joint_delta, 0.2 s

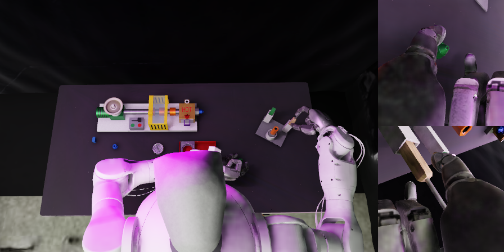R joints 1 -50 101 88 -107 25 2, 454 -434 124, 27 46 -85, -85 52 1, 38, tips -51 -70 201, -49 -118 200, -28 -77 98, -6 -78 91, 12 -85 82. L joints 59 -15 -8 85 129 -23 -1, 316 -209 51, 65 -69 -32, -71 -70 6, 41, tips -50 72 198, -49 122 198, -26 79 99, -6 81 93, 13 87 83. Camera 22 17 1262, 35 -1 -94, -3 -100 0

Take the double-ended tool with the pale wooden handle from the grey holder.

R505503492496496495501499 L500500500500500500500503t500500500i500500500m500500500r500500500
